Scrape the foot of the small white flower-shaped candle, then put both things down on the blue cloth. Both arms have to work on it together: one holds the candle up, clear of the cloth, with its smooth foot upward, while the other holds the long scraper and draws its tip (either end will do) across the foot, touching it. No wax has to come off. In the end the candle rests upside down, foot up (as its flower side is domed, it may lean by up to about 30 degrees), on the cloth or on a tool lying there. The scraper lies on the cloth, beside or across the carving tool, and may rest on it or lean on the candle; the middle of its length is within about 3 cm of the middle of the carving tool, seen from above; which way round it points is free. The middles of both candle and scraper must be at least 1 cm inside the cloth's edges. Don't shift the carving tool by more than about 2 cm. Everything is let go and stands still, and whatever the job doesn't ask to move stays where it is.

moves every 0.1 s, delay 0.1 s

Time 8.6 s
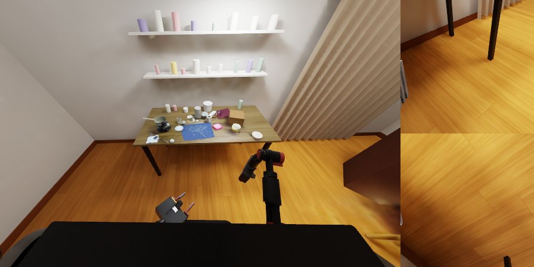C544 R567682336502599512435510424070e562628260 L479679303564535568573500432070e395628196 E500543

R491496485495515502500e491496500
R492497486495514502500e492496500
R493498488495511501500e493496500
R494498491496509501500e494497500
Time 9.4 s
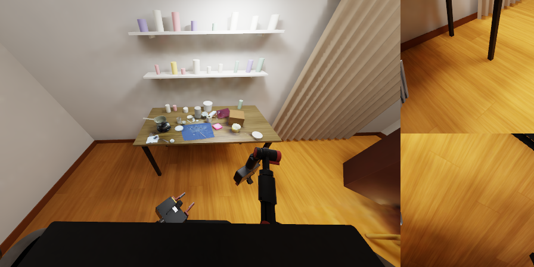C544 R561680327500600500414500449070e556625260 L479679303564535568573500432070e395628196 E500543

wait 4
B504501501
B509503502
B514504502
B517505503
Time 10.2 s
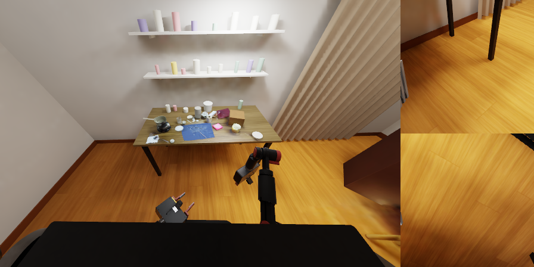C544 R561679328500600500414500449070e556625261 L479679304564535568573500432070e395628196 E500543

B518506503
B518506503
B518506503
B518505503
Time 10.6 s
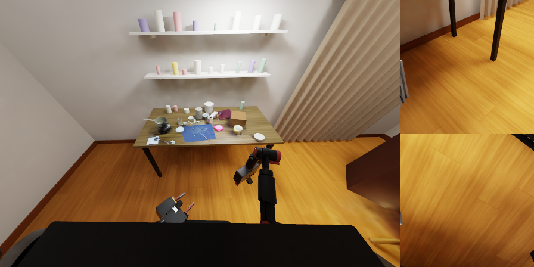C544 R562681330500600500414500448070e558627263 L481680306563535569574500432070e397629197 E500543

B518505502
B518505502
B518506503
B518506503
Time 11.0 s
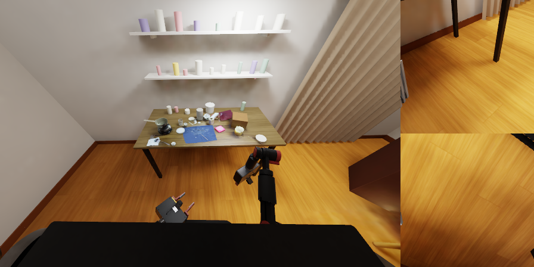C544 R563682328500600500414500449070e558628261 L481682304564535569573500432070e397630196 E500543

B518506503
B517506503
B517506503
B517505502
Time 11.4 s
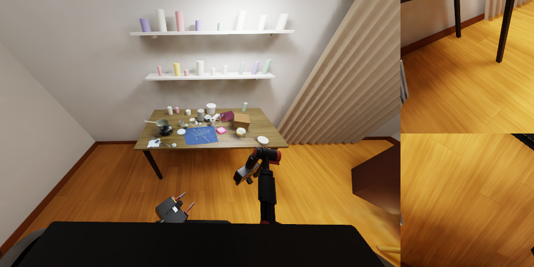C544 R564682327500600500415500447070e561628260 L483682301562535570575500433070e402631192 E500543

B518505502
B518505503
B518506503
B518506503
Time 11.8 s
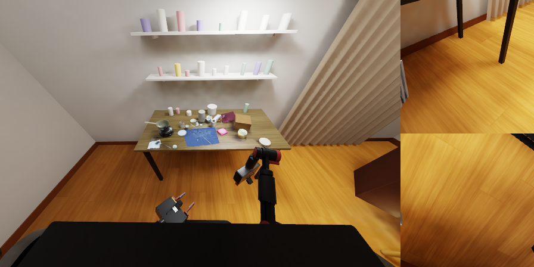C544 R561678325500600500414500449070e556624258 L479678301564535568573500432070e395627194 E500543

B518506503
B518506503
B518506503
B518505502
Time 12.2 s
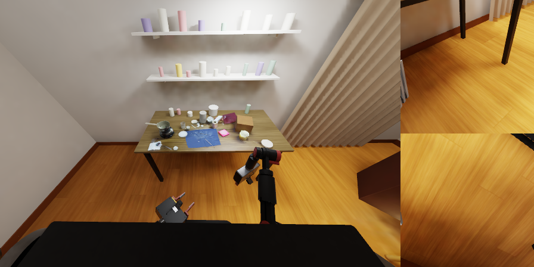C543 R562680327500600500414500449070e558626260 L481680303564535569573500432070e397629195 E500543

B518505502
B518505503
B518506503
B518506503
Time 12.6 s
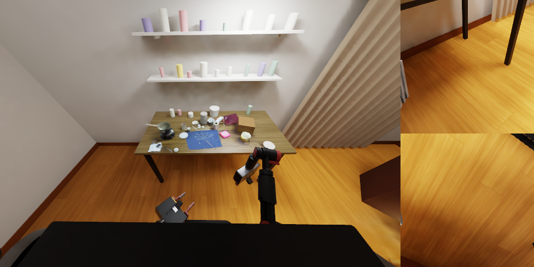C544 R561680329500600500415500448070e557626262 L480680304563535569574500433070e397628196 E500543

B517506503
B517506503
B517505503
B518505502
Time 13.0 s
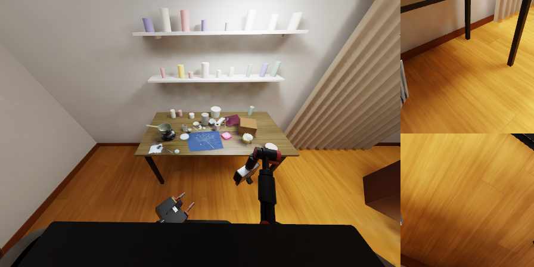C543 R561677329500600500414500449070e557623262 L480676305564535569573500432070e396625197 E500543

B518505502
B518506503
B518506503
B518506503
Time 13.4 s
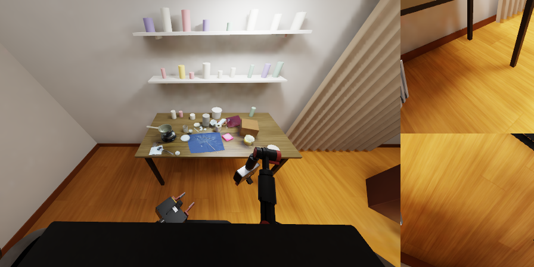C544 R564681328500600500414500448070e559627262 L482681304564535569574500432070e399629196 E500543

B518506503
B518506503
B518505503
B518505502
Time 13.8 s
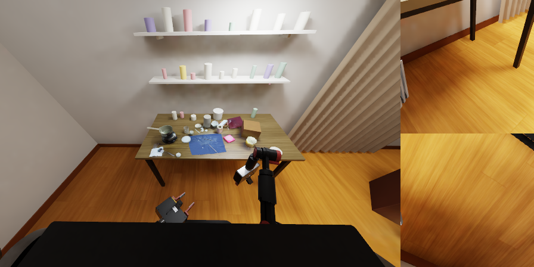C543 R562680329500600500414500449070e558626262 L481680305564535569574500432070e397628197 E500543

B518505502
B518506503
B518506503
B518506503
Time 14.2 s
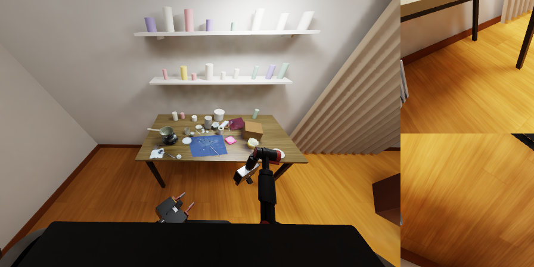C544 R564684323500600500414500449070e559630257 L483684299564535569574500432070e399632191 E500543

B518506503
B518505503
B517505503
B517505502
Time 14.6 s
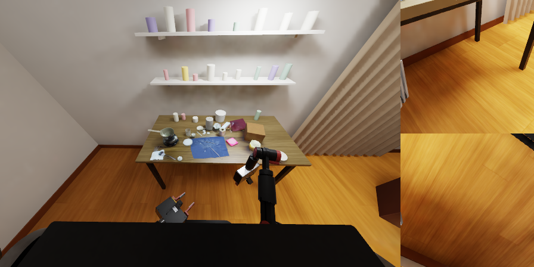C544 R567679326500600500414500449070e562625259 L485679302564535568573500432070e401627195 E500543

B517506502
B518506503
B518506503
B518506503
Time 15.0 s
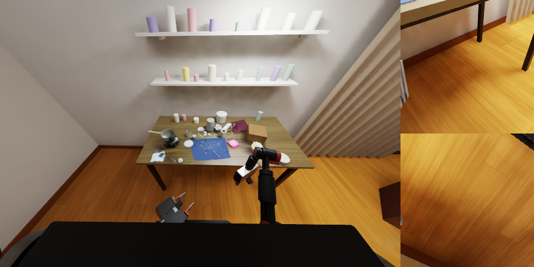C544 R564681327500600500414500449070e559627260 L482681303564535569573500432070e399629195 E500543

B518505503
B518505503
B518505503
B518506502
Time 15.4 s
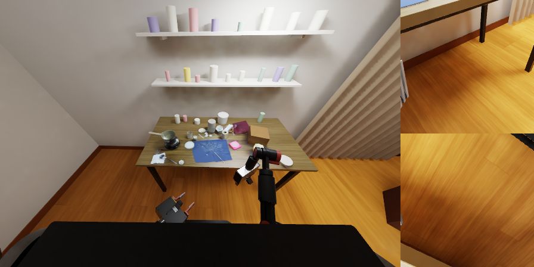C543 R558680333500600500414500449070e554626266 L477680309564535569573500432070e393628201 E500543

B518506502
B518506503
B518506503
B518505503
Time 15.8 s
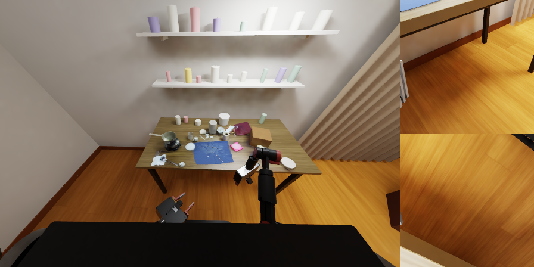C544 R563679325500600500413500450070e558625258 L481678302565535568572500431070e396627195 E500543

B518505503
B518505503
B518506502
B517506503
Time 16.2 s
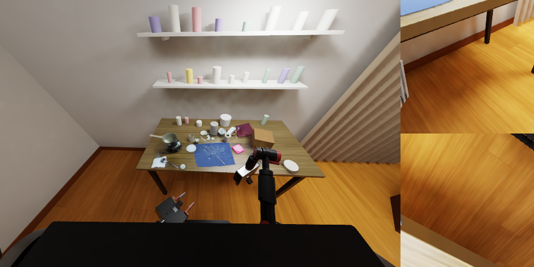C543 R559685329500600500414500448070e555630262 L478684305563535569574500432070e395633196 E500543

B517506503
B517506503
B518505503
B518505502
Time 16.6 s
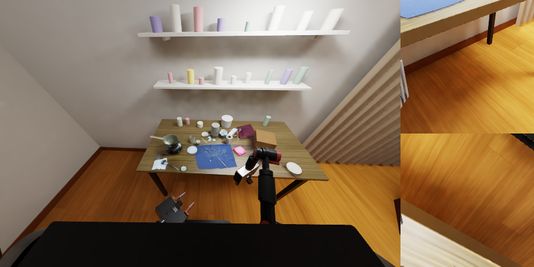C544 R561681329500600500414500449070e556627262 L479681305564535568573500432070e395629197 E500543

B518505502
B518506503
B518506503
B518506503
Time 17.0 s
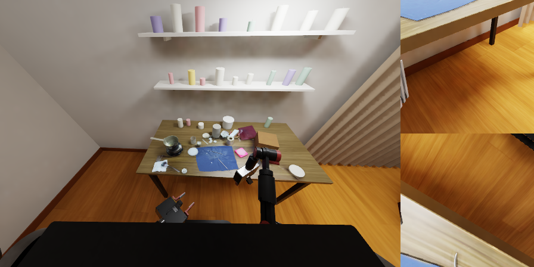C544 R563683325500600500414500449070e558629258 L481682301564535569574500432070e398631193 E500543

B518506503
B518505503
B518505503
B518505503
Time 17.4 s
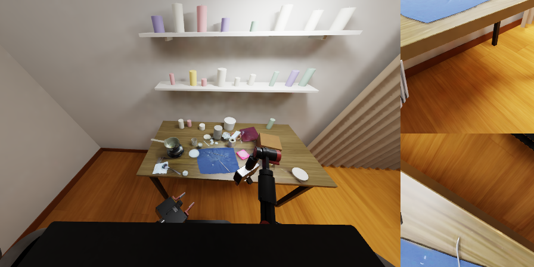C543 R563680328500600500415500448070e559626261 L482679303563535569574500433070e399628195 E500543

B518506502
B518506502
B518506503
B518505503
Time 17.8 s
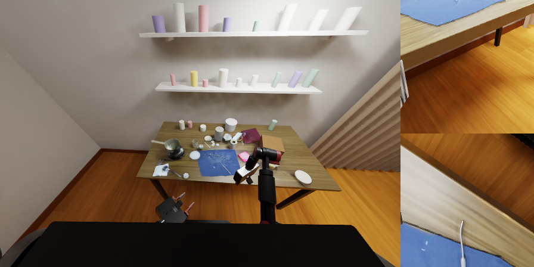C544 R559679327500600500413500450070e553625260 L477679304565535568572500431070e392628197 E500543

B518505503
B518505503
B518506503
B518506502
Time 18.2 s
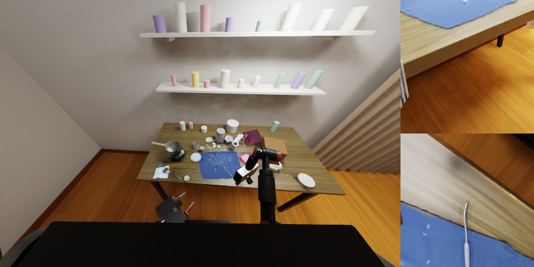C543 R564678330500600500414500448070e559624263 L482678305563535569574500432070e399626197 E500543

B518506502
B517506503
B517505503
B517505503
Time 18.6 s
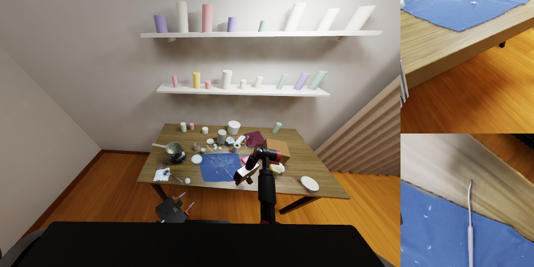C544 R568684329500600500415500448070e564630262 L486684304563535569574500433070e403632195 E500543

B518505503
B518506503
B518506503
B518506503
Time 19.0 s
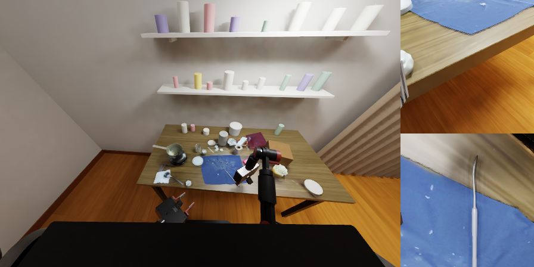C543 R561675327500600500414500448070e557620260 L480674302563535569574500432070e396623194 E500543

B518505503
B518505502
B518505502
B518506503
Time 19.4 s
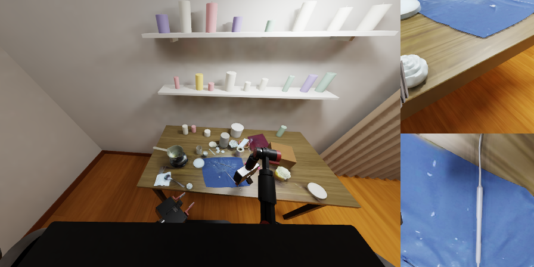C543 R564679329500600500415500448070e559625262 L482679305563535569574500433070e399628196 E500543

B518506503
B518506503
B518506503
B518505503
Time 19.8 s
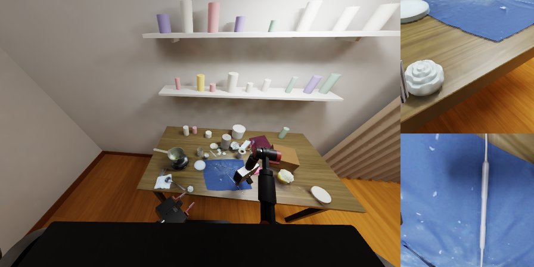C543 R561678329500600500414500448070e556624262 L479678304563535569574500433070e396627196 E500543

B518505503
B518505502
B518506502
B518506503
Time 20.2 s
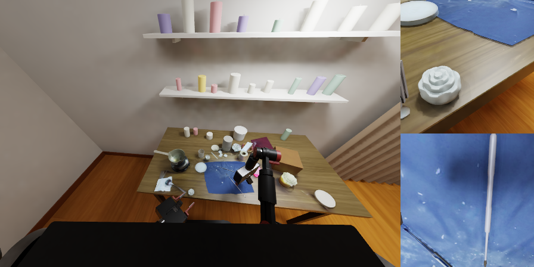C543 R560676330500600500415500448070e556622264 L479676306563535569574500433070e396625197 E500543

B518506503
B518505503
B518505503
B513504502
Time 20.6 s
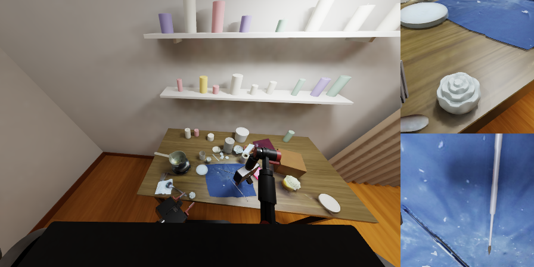C544 R561684324500600500415500447070e557630257 L480684299563535570574500433070e398632190 E500543

B508503501
hold
hold
hold
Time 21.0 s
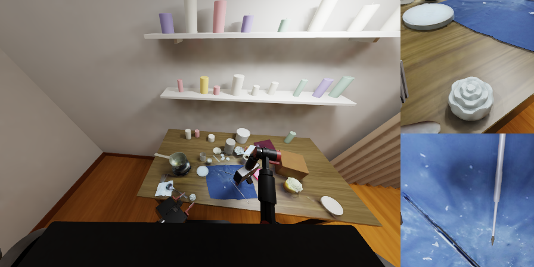C544 R565680326500600500414500448070e560626259 L483679302564535569574500432070e400628194 E500543

hold
R498505498500500500460 L502504502500500500489
R496509497500500500460 L503508503500500500489
R496509497500500500462 L503509504500500500495
R497508497500500500474 L502508504
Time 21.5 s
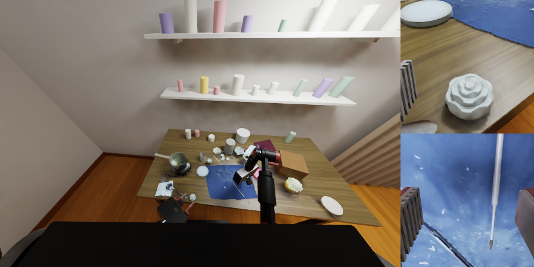C544 R564682326500600500414500449042e560626258 L484682303564535569573500432061e401629195 E500543

R497508497500500500486 L502507503
R497507498500500500495 L502506503
R498505499 L502504503
R498505498 L502504502
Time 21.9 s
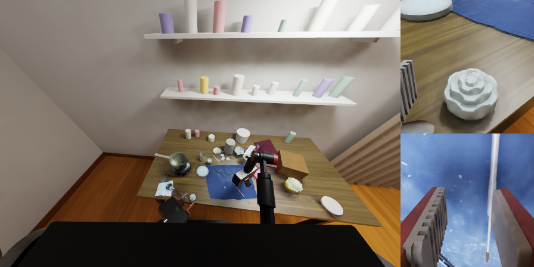C544 R563685325500600500414500449023e559626257 L485685304564535569573500432061e402630197 E500543

R497505498 L501504502
R498505499 L501504502
R498504499 L501504502
R498504498 L501504502
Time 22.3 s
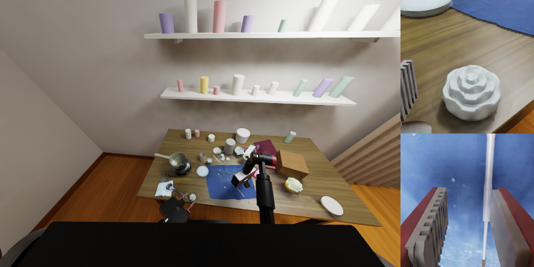C544 R562687324500600500414500449022e559626255 L486686305564535569573499432061e403630198 E500543

R498504498 L501504502
R498504499 L502503502
R498504499 L502503502
R498504499 L501504502
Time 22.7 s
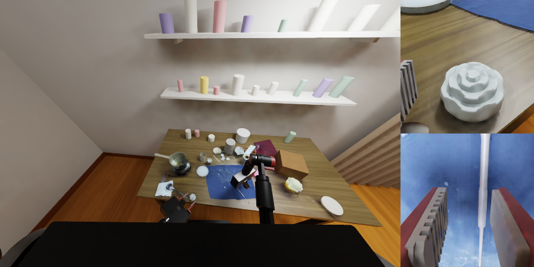C544 R561689323500600500414500449022e559627254 L486688306564535569573499432061e404631199 E500543

R498504499 L501504502
R499504499 L501503502
R498504499 L501503501
R498504498 L501504501
